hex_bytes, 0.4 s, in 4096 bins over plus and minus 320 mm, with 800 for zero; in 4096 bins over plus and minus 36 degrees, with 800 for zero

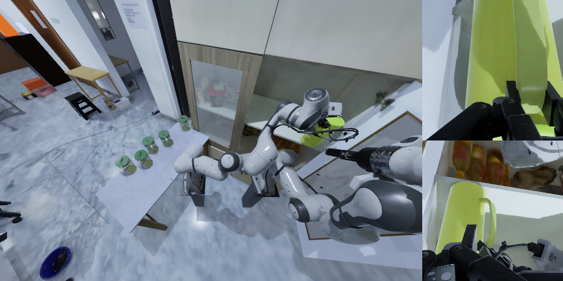R 522 443 280, 18 76 62, -96 0 28, 89. L 650 537 558, 65 73 24, -32 -3 95, 25. Camera 1104, -1 78 63, 100 1 0

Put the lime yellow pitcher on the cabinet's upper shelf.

8008008008008008000008707F588380D8077FEFF5
